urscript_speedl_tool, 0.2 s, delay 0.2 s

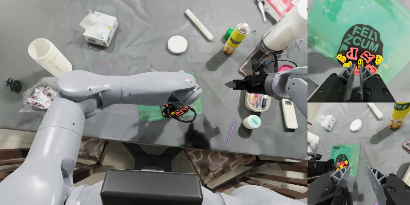R 302 664 272, -47 82 34, 88 41 24, 37. L 102 791 206, 0 100 0, 75 0 66, 9. Camera 825, 0 96 28, 100 0 0

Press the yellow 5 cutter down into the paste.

speedl(in_tool([0.000, 0.000, 0.000, 0.00, 0.00, 0.00]), a=5) # right
rq_move(141) # right
speedl(in_tool([0.012, -0.018, 0.023, 0.00, 0.00, 0.00]), a=5) # left
rq_move(232) # left
